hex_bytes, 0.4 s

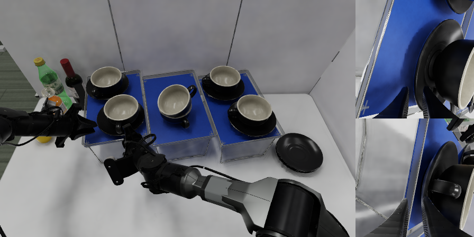R -144 566 355, -45 55 70, -29 -84 47, 14. L -264 554 399, 61 66 44, 53 -75 39, 15. Camera 732, 0 79 61, 100 0 0

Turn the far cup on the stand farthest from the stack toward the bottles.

80B7FE7FF80780A80DDBC7F6804804800800800DBD
